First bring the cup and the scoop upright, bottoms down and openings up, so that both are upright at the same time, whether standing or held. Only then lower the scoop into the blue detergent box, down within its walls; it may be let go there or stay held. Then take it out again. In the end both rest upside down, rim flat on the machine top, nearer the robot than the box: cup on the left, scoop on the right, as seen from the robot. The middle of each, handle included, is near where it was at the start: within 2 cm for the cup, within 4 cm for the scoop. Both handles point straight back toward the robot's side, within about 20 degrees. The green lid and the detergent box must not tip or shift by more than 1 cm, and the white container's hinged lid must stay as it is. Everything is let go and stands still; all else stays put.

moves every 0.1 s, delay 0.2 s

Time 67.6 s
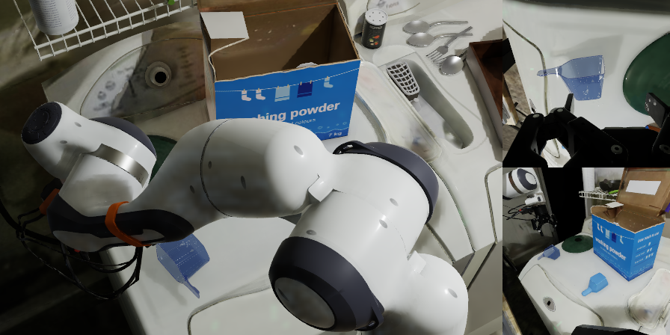C556 R454768403525597507448508585087e528657334

R531496500485497534500
R530511501484498534500
R528526502484498535500
R526535503484498535500
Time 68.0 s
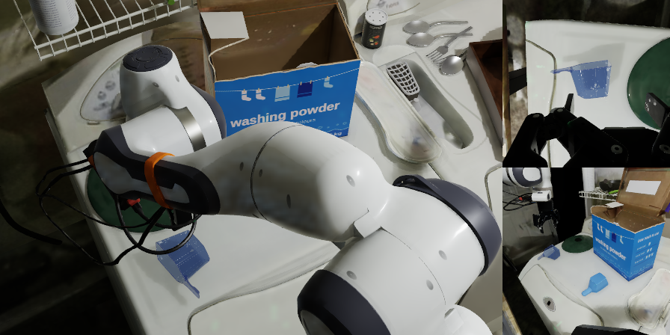C556 R463761403493599487445507583087e536654323

R522535504486499533500
R518534506488500530500
R512526505490500524500
R508517503492499519500
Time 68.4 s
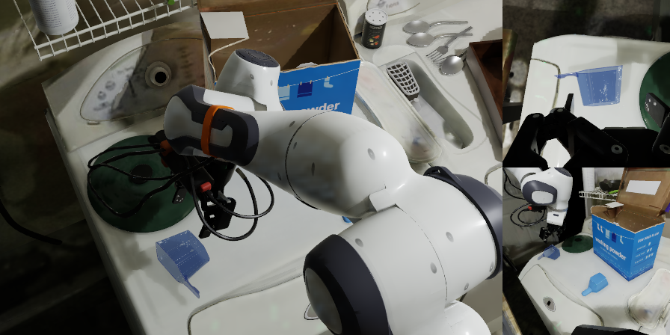C556 R471771404462587469443505582087e539654329

R502506502496499513500
R497496502498499509500
R495490502500499507500
R494488502501500506500
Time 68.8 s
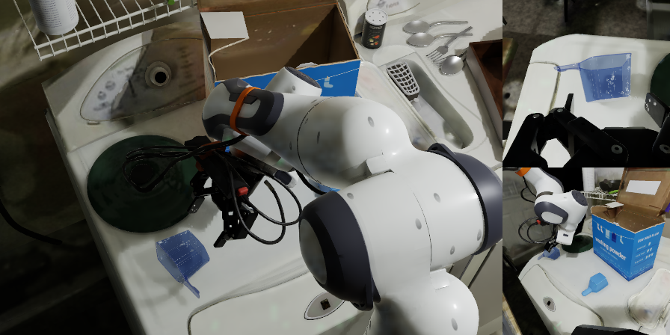C556 R475780404450577461442503581087e539656338

R496488503501500505500
R497489502501500505500
R498491502501500504500
R500493501
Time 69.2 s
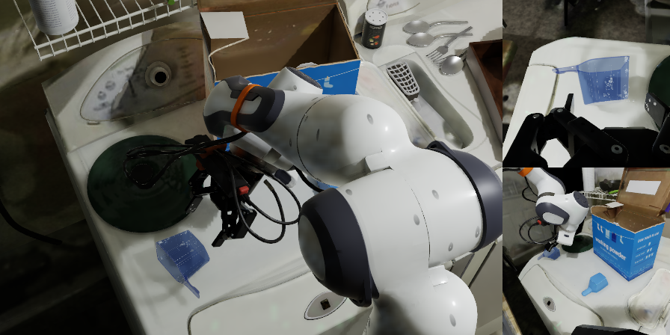C556 R474779405448576461442502581087e539656339

R500496499
R500497498
R500498497
R500500497
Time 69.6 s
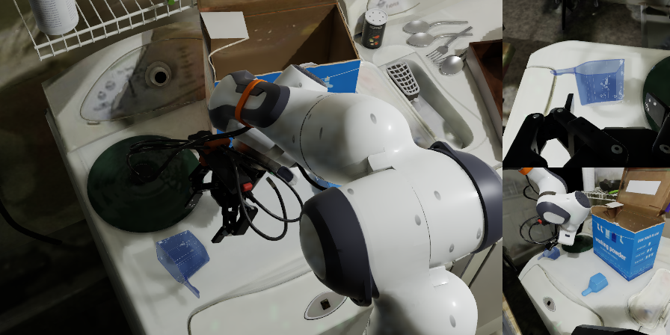C556 R474777406446574461442500581087e539656339

R501501497
R501502498
R502502498
R501501499
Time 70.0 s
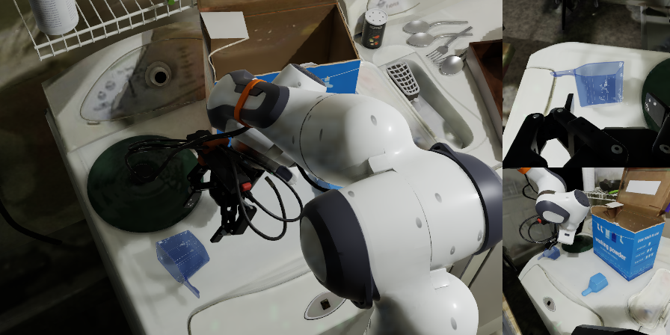C556 R474776405446574461441499581087e539656338

hold
hold
hold
hold
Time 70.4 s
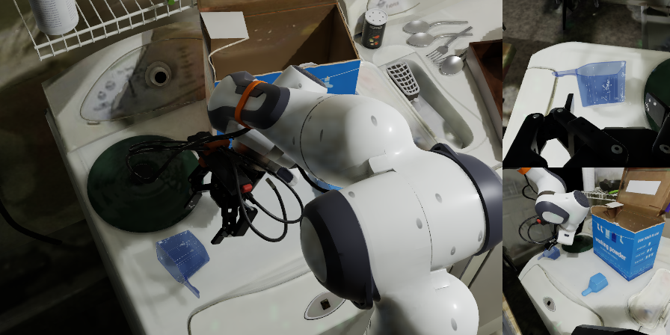C556 R474777405446574461441500581087e539656338

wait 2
R499505500
R499508500
R497516499
R495522499
R493530498501499499500
R491537498
R489539498
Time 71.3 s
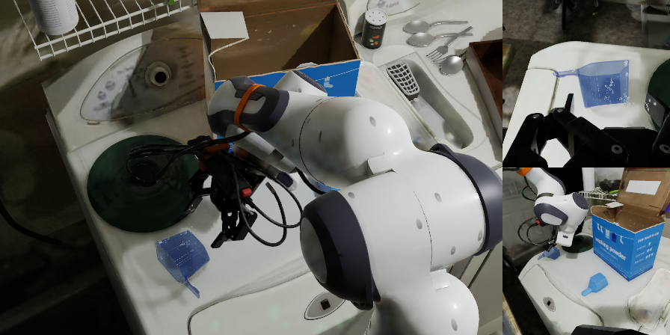C556 R474779403446575461442500582087e539656339

R488539498
R489534499
R490530500
R492523502
